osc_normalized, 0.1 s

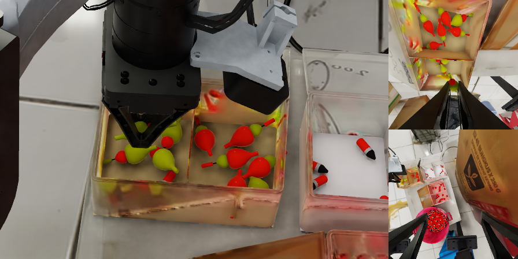R 279 -181 306, 45 -2 -89, -1 -100 1, 98. L 429 134 83, -11 2 -99, -94 -33 10, 16. Camera 0 -3 703, 57 13 -81, 30 -95 6

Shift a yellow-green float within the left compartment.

[0.000, 0.000, 0.000, 0.000, 0.000, 0.000, -1.00, 0.001, -0.002, 0.004, 0.000, 0.000, 0.000, 0.76]
